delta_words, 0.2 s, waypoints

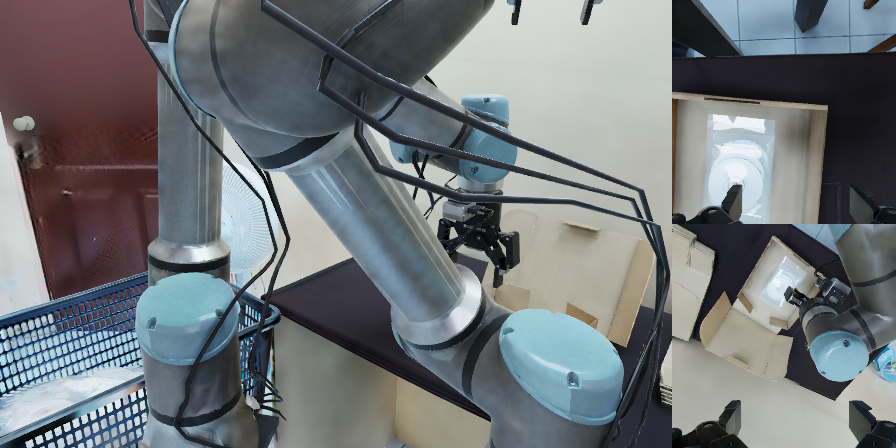R 301 -61 729, 9 88 46, -97 -1 22, 87. L 252 365 791, 4 100 4, -71 0 71, 87. Camera 498, 0 31 95, 100 0 0

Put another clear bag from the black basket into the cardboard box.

R right 0 L left 116 up 5 away 36 tipnear 2 ccw 15 tipleft 1 open 1
